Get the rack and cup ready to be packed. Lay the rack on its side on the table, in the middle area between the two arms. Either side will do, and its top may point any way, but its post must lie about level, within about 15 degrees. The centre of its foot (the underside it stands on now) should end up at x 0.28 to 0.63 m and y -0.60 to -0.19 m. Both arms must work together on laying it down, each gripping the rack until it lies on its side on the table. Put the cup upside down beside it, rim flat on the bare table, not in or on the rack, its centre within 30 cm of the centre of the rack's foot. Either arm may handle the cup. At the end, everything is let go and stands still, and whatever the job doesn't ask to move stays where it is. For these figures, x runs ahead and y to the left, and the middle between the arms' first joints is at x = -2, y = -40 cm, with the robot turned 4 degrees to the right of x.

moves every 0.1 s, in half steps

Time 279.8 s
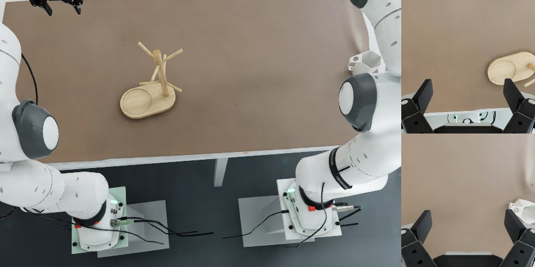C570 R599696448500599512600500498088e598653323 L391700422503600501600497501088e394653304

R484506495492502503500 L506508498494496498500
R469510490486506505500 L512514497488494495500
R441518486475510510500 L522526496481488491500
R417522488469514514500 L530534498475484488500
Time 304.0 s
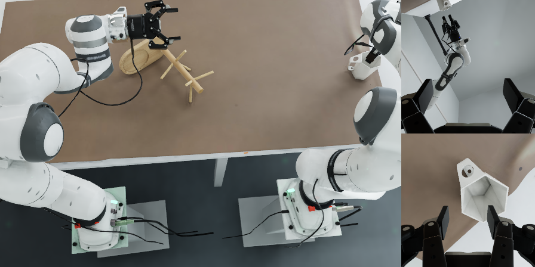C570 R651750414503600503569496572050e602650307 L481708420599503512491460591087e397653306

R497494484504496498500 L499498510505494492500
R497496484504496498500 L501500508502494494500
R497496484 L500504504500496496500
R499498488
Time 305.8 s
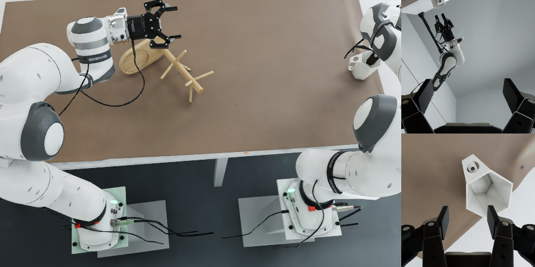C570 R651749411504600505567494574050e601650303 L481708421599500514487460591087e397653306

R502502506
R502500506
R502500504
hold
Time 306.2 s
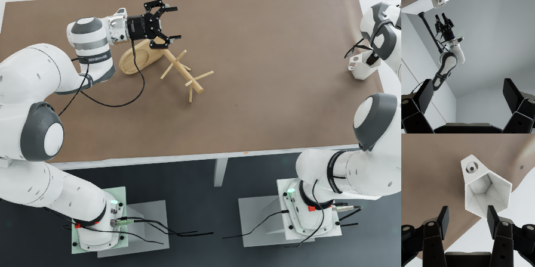C570 R651750412504600505567494574050e601650303 L481708421599500514487460591087e397653306

hold
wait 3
R498520502
R498542504
R498560504
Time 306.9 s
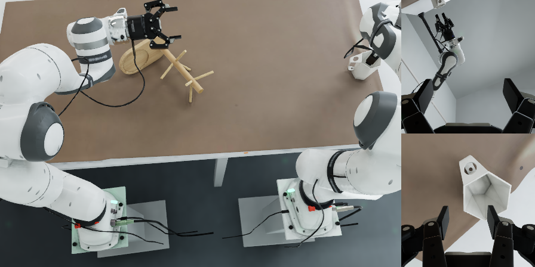C570 R651752413504600505567494574050e602650305 L481708421599500514487460591087e397653306

R496570500
R494566496
R494546494
R494536494
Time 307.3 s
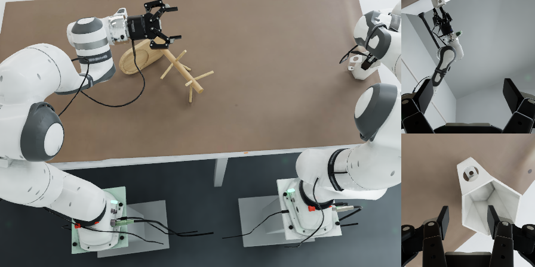C570 R651760413504600504567494574050e603650309 L481708421599500514487460591087e397653306

R495528492
R495526492
R495528492
R495524492
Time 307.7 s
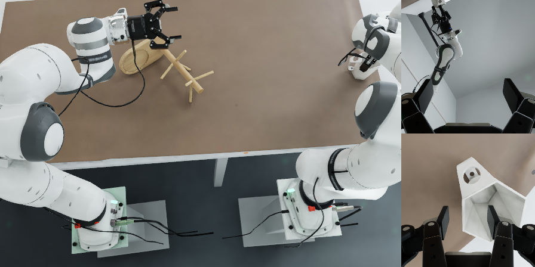C570 R651763413504600504567494574050e603650310 L481708421599500514487460591087e397653306

R495524492
R495524492
R495524492
R495518492
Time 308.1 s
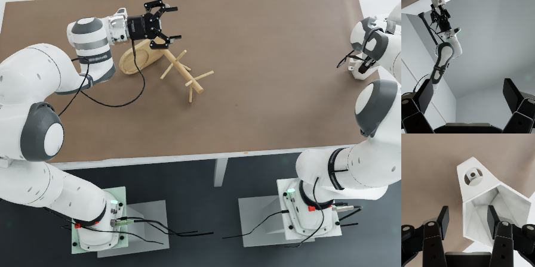C570 R651766413504600504567494574050e604651311 L481708421599500514487460591087e397653306

R494514494
R494508494
R494506494
R494506494502502500460
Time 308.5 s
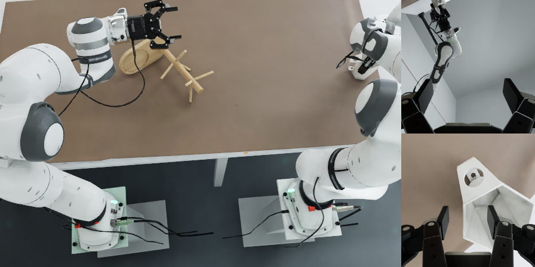C570 R651767413504600504567494574050e604651312 L481708421599500514487460591087e397653306

R494506494502502500460
R494506494502502500460
R494502494502502500465
R496500496502502500479
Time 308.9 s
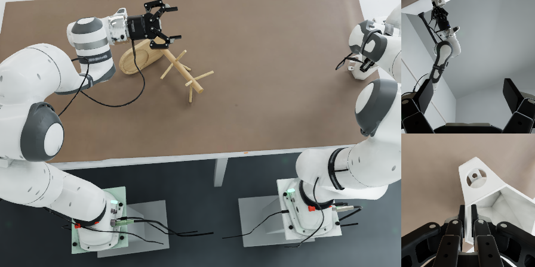C570 R651768413504600504567494574006e604651312 L481708421599500514487460591087e397653306

R496496496502502500490
R496494498
R496494498
R496494498
R496494498
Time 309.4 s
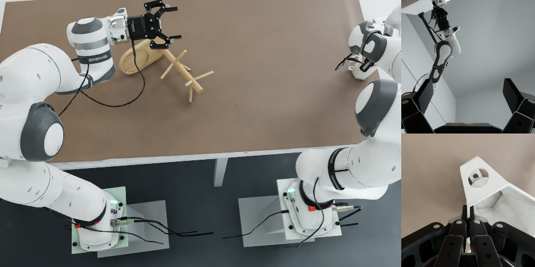C570 R651768413504600505567494574003e604651312 L481708421599500514487460591087e397653306

R498494498
R498494498
R498496498
hold
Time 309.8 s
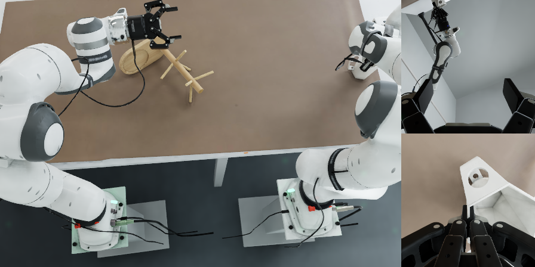C570 R651767412504600505568493573003e604650310 L481708421599500514487460591087e397653306

hold
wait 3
R498476500
R496450502500500502497
R478408500501496512497
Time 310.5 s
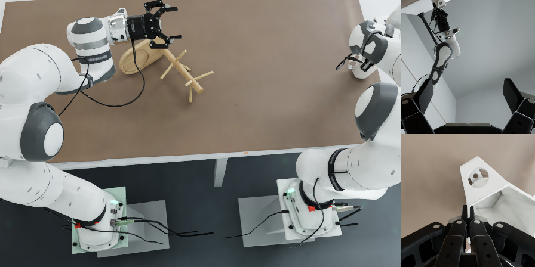C570 R650765412504600505568493573003e603650308 L481708421599500515487460591087e397653306

R462372503504492522497
R437360506509486537497
R421364507513478545497
R407380508513476549498
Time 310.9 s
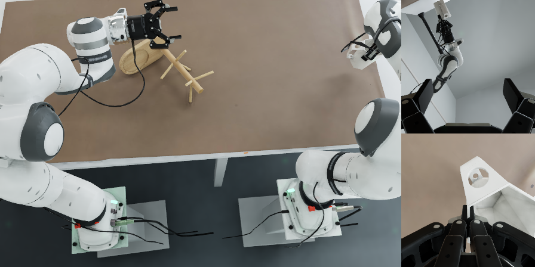C570 R641746412487599509565502576003e601650300 L481708421599500514487460591087e397653306

R397394509515474549497
R399416513513476543497
R403432515511478539497
R409442514512480535497
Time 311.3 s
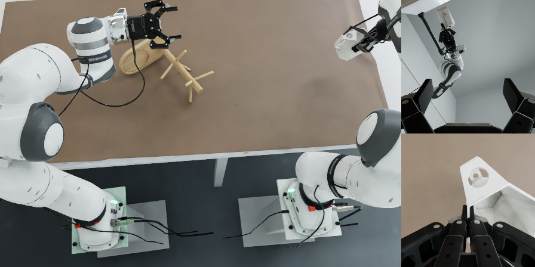C570 R626734412465593512557510581003e601650295 L481708421599500514487460591087e397653306

R435458514508484527497
R435458512508484525497
R429456511510484527497
R415450512512484529497
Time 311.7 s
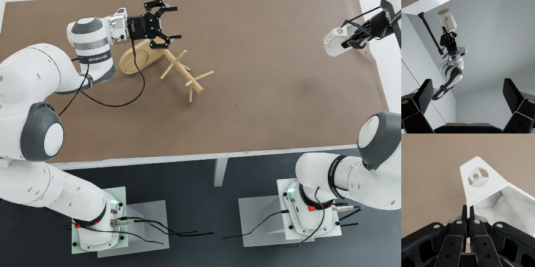C570 R615729412453587513551515585003e602650294 L481708421599500514487460591087e397653306

R435458512510486523498
R431460509510486523497
R425460509510486527497
R413458510512486529497
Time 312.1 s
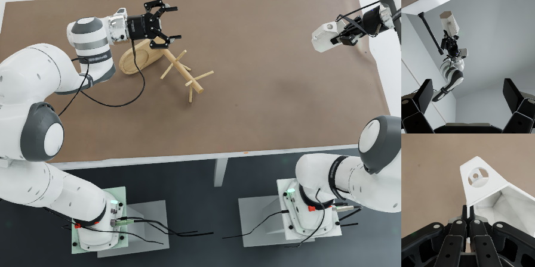C570 R604724413443581513545518588003e602650292 L481708421599500514487460591087e397653306

R431466509510488523498
R429468507510488523498
R421468505510488525498
R410468504512486529498
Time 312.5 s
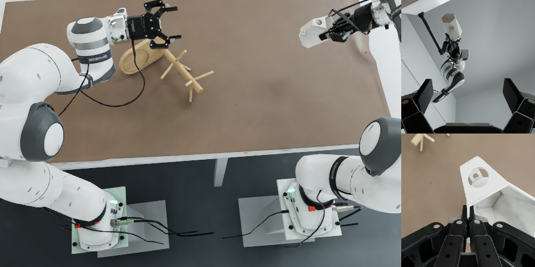C570 R592720414434574512539520590003e603650292 L481708421599500514487460591087e397653306

R428474503510488523498
R426476503512488523498
R420474502512488525498
R408472502512488529498
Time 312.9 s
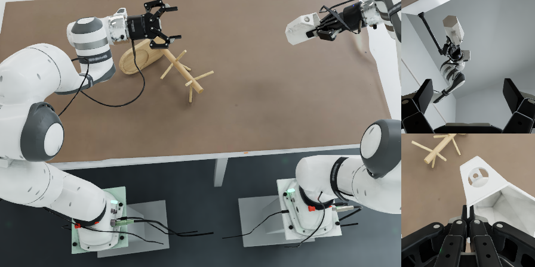C570 R583717414427567511533521592003e603650292 L481708421599500514487460591087e397653306

R428478501510490523497
R426478503510490523498
R420476504512490523498
R407474506514490527497
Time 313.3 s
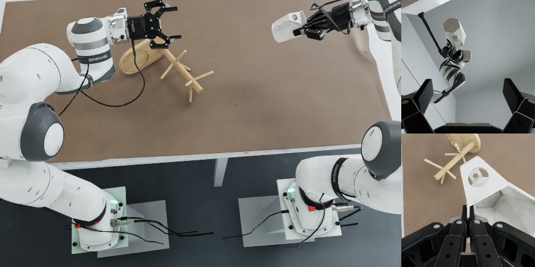C570 R569714414418557509526523594003e604650292 L481708421599500515487460591087e397653306

R425482505513492521498
R425484507513492521498
R421484511512492523498
R409482514514492527498
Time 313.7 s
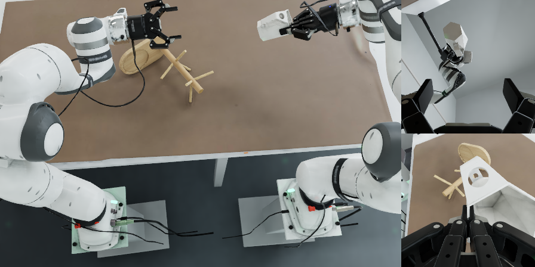C570 R557711413412547506519523596003e604650293 L481708421599500515487460591087e397653306

R427490515513494521498
R427494519513494521498
R420494523512492523498
R408494526512492525498
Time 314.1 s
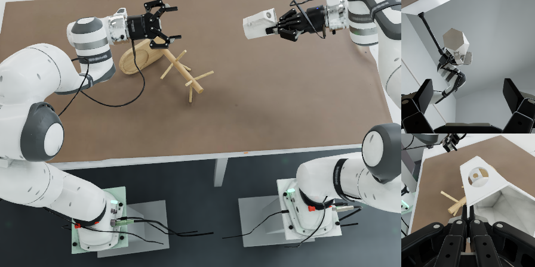C570 R546709412407537504512521597003e604650294 L481708421599500515487460591087e397653306

R428502527511494519498
R424504531511494521498
R420502533510494523498
R408500532512492527498
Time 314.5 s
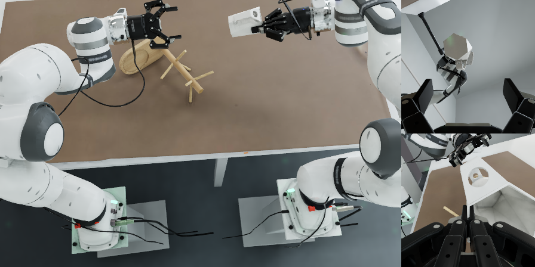C570 R534707412404527501506519598003e603650298 L481708421599500515487460591087e397653306

R426504529511492521498
R424506529510492523498
R426500531510492525498
R424496531510492525498
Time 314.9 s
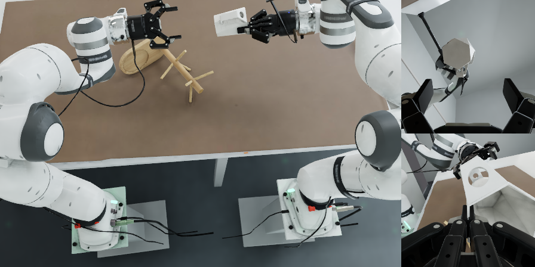C570 R523708412401517498501517599003e602650303 L481708421599500515487460591087e397653306

R430498531510492523498
R442498534511494519498
R451498535509496517498
R457498535509496515498
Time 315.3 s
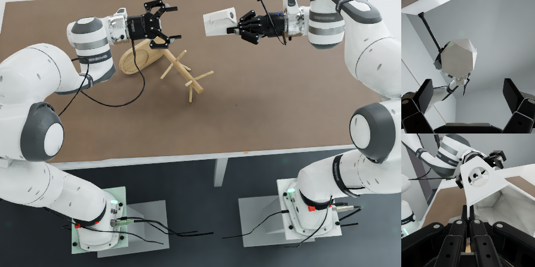C570 R516708412401509495496515599003e600650308 L481708421599500515487460591087e397653306

R464496534509496515498
R466498532509498515498
R468498532507498513498
R468500532507498513498
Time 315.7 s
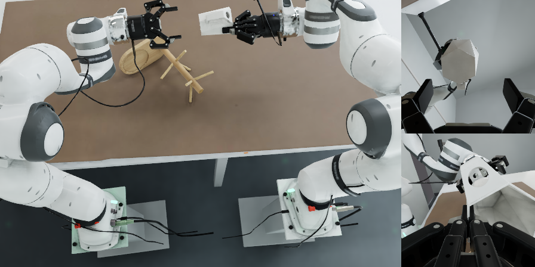C570 R512707412400505493494514599003e599650310 L481708421599500515487460591087e397653306

R468498532507498513498
R472498532507498511498
R478500533507500509498
R482500533507500509498
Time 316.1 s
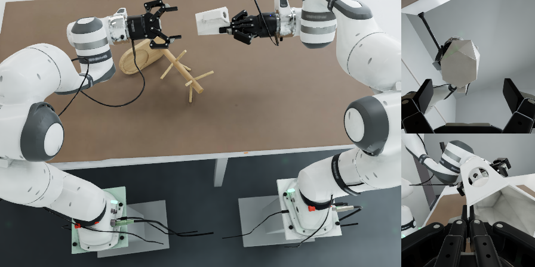C570 R510707412400503492492513599003e598650312 L481708421599500515487460591087e397653306

R484500531507502509498
R486500531506502506498
R486500531506502506498
R488502527504500504498
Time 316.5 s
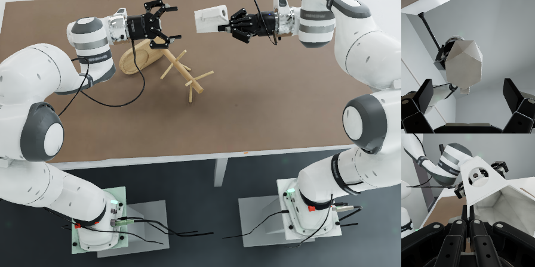C570 R509707414400501493493511599003e597651314 L481708421599500515487460591087e397653306

R493504520
R497504512
R502500506
R504496500
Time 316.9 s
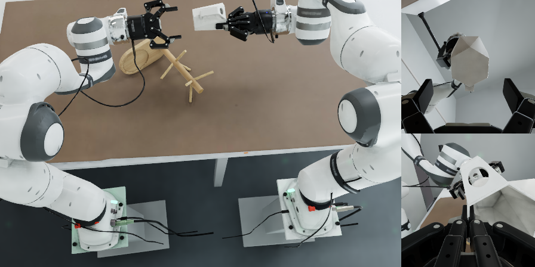C570 R508708417400500492492510599003e596651317 L481708421599500515487460591087e397653306

R506494496
R504494494
R503496492
R503498492
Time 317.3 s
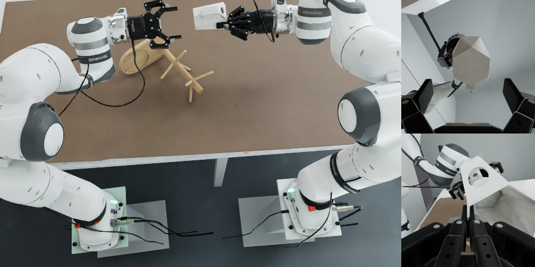C570 R508708417400500492492510599003e596651317 L481708421599500515487460591087e397653306

R503498492
R503498492
R503498492
R503498492 L517502511
R502498494 L535502522
R502500494 L552504526
R502502494 L560506528
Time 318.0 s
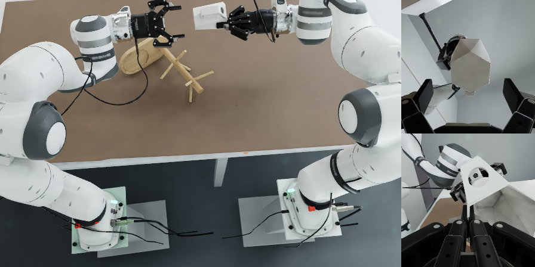C570 R508707416400500492492510599003e596651317 L485708422599501513488459591087e398654308

R502502496 L550504526
L547504521
L541500519
L533500516
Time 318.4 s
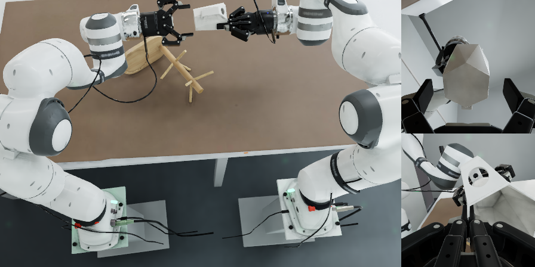C570 R508707416400500492492510599003e596651316 L492708424599501513489459591087e401655311

L529498512
L527498510
L526498508
L526498508
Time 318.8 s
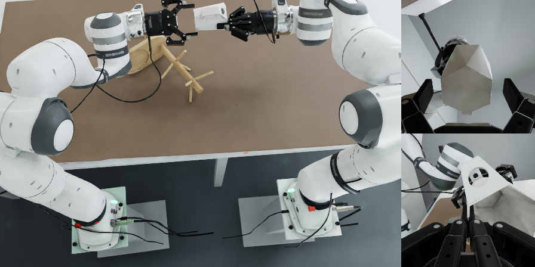C570 R508707416400500492493510599003e596651316 L495708424599501513489459591087e401655312

L524498506
L524500506
L522500506
L516500507
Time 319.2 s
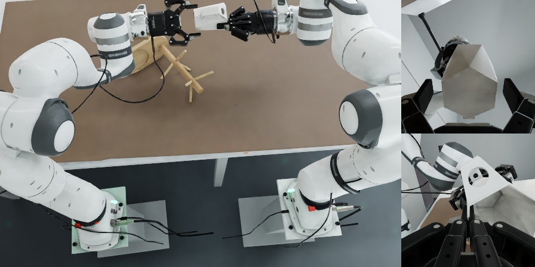C570 R508707416400500493493510599003e596651316 L497708423599501513489460591087e402655312

L511500509
L507500511
L507500511
L508500507500496498460
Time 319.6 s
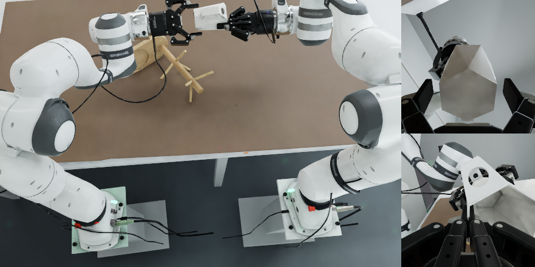C570 R508707416400500493493511599003e596651316 L498708424599501514488460591087e402655312

L504500504502498498460
L500500502502500500460
L498500502504500500460
L496500502502500500460
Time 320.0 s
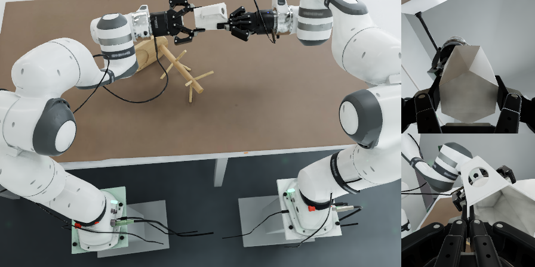C570 R508707416400500493493511599003e596651316 L499708424599500514487461591066e403655312

L496500502502500500460
L496500502502500500460
hold
hold
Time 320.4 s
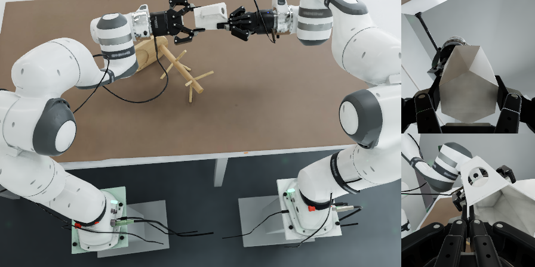C570 R508707416400500493493510599003e596651316 L499708424599500514487460591066e403655312

hold
hold
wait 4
R500500500500500500540
R500500500500500500540
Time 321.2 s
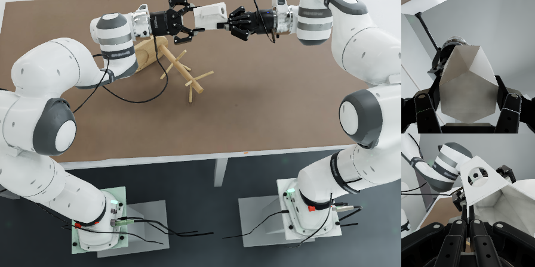C570 R508707416400500493493511599009e596651316 L499708425599500515487460590066e403655312

R500500500500500500540
R500500500500500500532 L504500496
R524500502500500500520 L509496491
R546498503500500500508 L511494491
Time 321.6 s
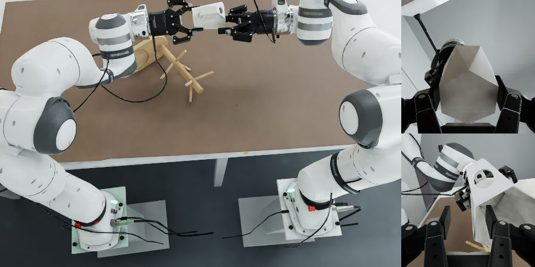C570 R509708416400501492493511599046e596651316 L498709426599500515486460591066e403656313

R576498507 L501494486500502506490
R596496509 L491496481499502512490
R600494509 L481498481497500516490
R600496507 L466498472496500526490
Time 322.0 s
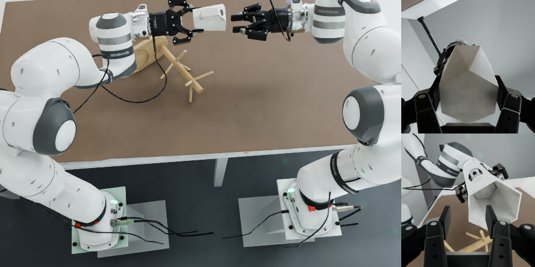C570 R522707417400501492492511599047e599651316 L498710425599504514489459590066e402655312

R598496505 L452496463494500534490
R592496504 L445494456492498536490
R586496506 L432496445491496539490
R580496508 L422506433491496545490
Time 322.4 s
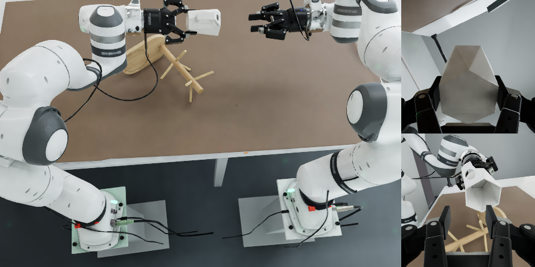C570 R535707418400501493493511599047e601651316 L492710421596523513498459591066e399653305

R554498506 L415516424491496549490
R530500506 L411518420490496551490
R512502505 L409524418490496551490
R504504504 L411528420490494551490
